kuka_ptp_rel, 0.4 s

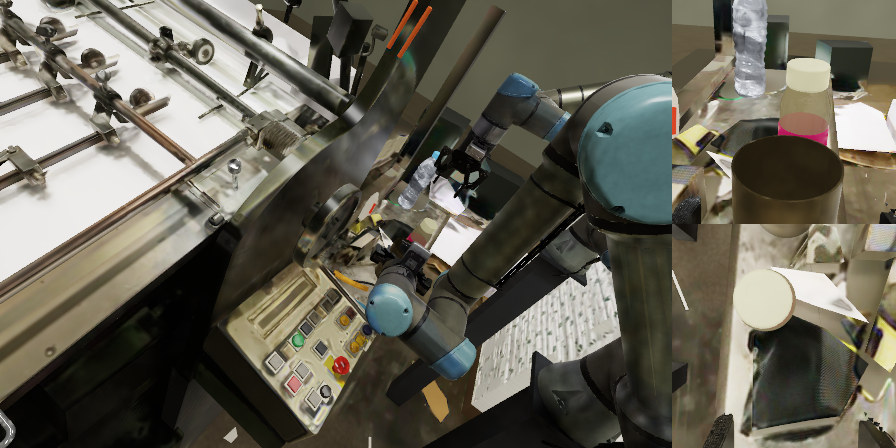R joints 105 -78 115 -127 -90 101, 446 -48 80, 0 0 -100, 100 9 0, 65. L joints 93 -41 133 -188 -160 -95, 420 214 -26, 8 -94 -34, -100 -8 0, 87. Camera 441 919 479, 19 -78 -60, -78 -49 39

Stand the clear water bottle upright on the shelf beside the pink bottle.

R: PTP_REL {A1 -12.15, A2 -2.96, A3 -3.13, A4 6.09, A5 -0.04, A6 -12.14}
R: GRIP(64.8)
L: GRIP(87.6)
